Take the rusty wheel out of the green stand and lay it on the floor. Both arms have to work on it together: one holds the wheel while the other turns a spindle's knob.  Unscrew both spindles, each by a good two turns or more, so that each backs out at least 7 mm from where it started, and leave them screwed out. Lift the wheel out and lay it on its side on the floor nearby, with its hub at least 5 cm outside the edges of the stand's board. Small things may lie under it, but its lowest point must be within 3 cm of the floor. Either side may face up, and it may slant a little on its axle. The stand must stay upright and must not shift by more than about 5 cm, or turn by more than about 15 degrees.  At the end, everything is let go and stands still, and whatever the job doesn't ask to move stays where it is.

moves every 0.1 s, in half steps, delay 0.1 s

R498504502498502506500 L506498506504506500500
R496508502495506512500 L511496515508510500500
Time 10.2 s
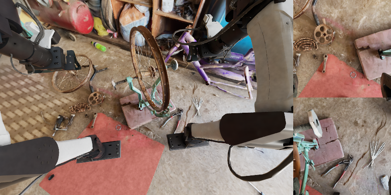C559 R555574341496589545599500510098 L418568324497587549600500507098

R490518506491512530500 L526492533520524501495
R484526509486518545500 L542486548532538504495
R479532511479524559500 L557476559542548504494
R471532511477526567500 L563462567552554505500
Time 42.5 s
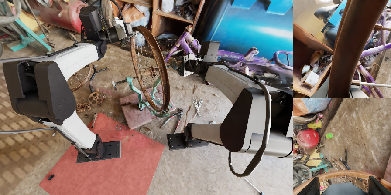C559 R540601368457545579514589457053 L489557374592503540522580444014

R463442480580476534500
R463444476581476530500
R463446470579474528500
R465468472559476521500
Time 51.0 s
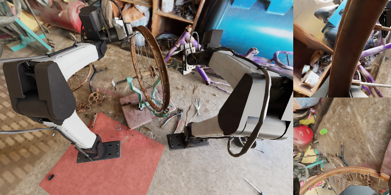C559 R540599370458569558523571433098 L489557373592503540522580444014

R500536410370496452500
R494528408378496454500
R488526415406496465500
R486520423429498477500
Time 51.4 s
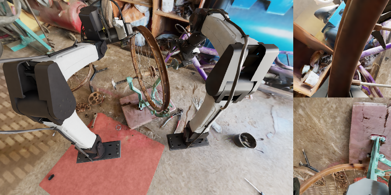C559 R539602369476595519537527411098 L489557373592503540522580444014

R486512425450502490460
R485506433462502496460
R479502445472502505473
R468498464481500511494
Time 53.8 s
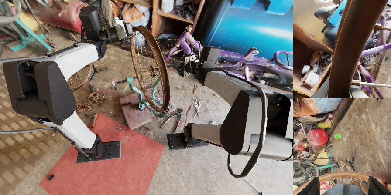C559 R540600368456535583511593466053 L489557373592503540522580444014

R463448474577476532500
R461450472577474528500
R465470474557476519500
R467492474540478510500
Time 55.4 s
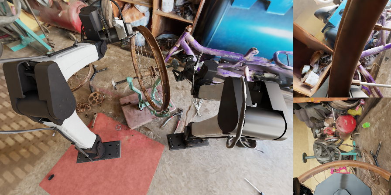C559 R537596368444515582504599485098 L489557373592503540522580444014

R518566465382502458500
R516564451372502454500
R515550441368502450500
R511546434364500447500
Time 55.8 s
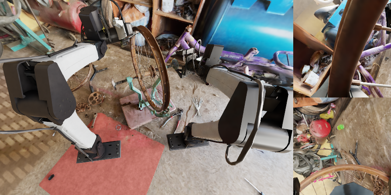C559 R540598369450548572516587453098 L489557373592503540522580444014

R512550424360500445500
R514548415361500443500
R508540410366498445500
R502532410376498448500
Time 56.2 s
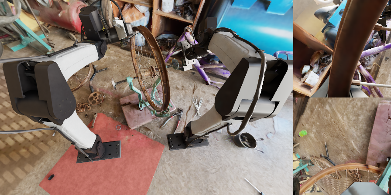C559 R539600370463584539530551419098 L489557373592503540522580444014

R496528416402498459500
R490522423427500470500
R490512425451502484500
R489506431462502492500
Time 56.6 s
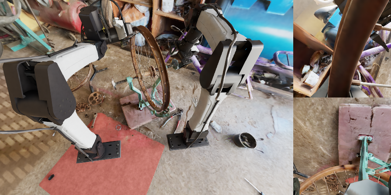C559 R539602367480597512538519410098 L489557373592503540522580444014

R487504437468502498500
R487502445472502503500
R490500457478502501500
R500502468482504499500
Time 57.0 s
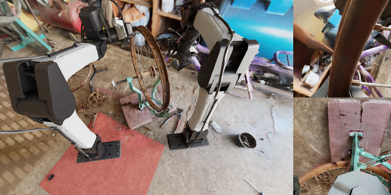C559 R537603362479598505538513408098 L489557373592503540522580444014

R503502474486502497500
R503504480488502497500
R503504486492500498500
R502502494
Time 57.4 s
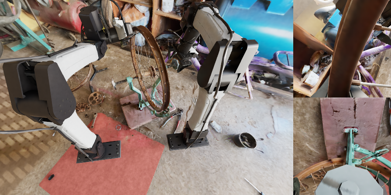C559 R537603359479598499537507407098 L489557373592503540522580444014

hold
hold
hold
hold
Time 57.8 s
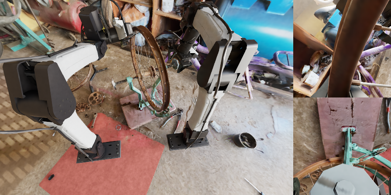C559 R537603359479598498537506407098 L489557373592503540522580444014

hold
hold
hold
hold
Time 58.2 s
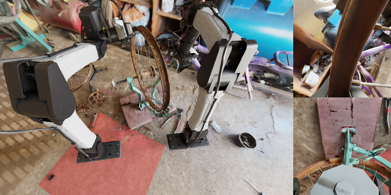C559 R537603359480598498537506407098 L489557373592503540522580444014

R500500502502500500460
R500500502502500500460
R500500502502500502474
R500500502502500502491
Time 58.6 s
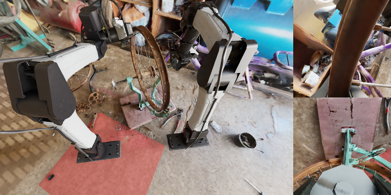C559 R537603359480598498537506407063 L489557373592503540522580444014

R500500502502500502491
R500500502500500502491
R495498512512500507490
R493494522523498511490
R491490528545498518490
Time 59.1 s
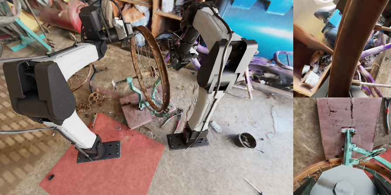C559 R537603359479598500537508407063 L489557373592503540522580444014

R488486533561498525490
R486484533571496529490
R486478535573496530490
R488476533573496530490
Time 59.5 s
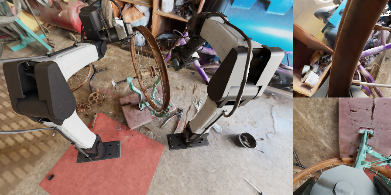C559 R537603361468591527534538414063 L489557373592503540522580444014

R489472529573498532490
R491468530575498532490
R491464528575498532490
R491460526577496530490
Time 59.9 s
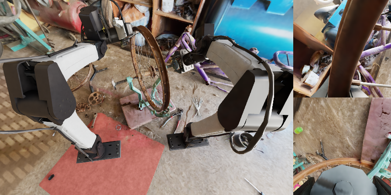C559 R536602363456571555526568432063 L489557373592503540522580444014

R491456524577498530490
R493452520579498530490
R495448516579498530490
R495446512579498530490
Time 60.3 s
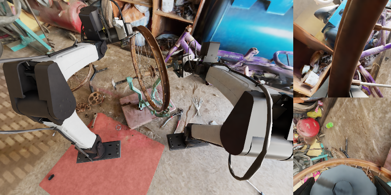C559 R535600364448543574515590459063 L489557373592503540522580444014

R496446508579498530490
R498448504577498530490
R498450498577498528490
R498470500555500523490
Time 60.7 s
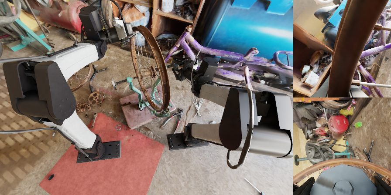C559 R535598365444510582502599489063 L489557373592502540522580444014

R498490502535500518490
R498494502519502513528
R498496502510502508528
R500492500506502504519
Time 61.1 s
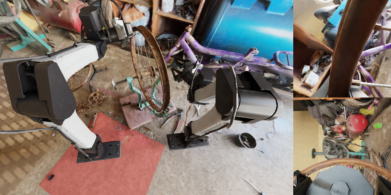C559 R534600366444497582494600499089 L489557373592502540522580444014

R502478496510502500500
R500478496510502500500
R500480496510502500500
R508506498490500496509
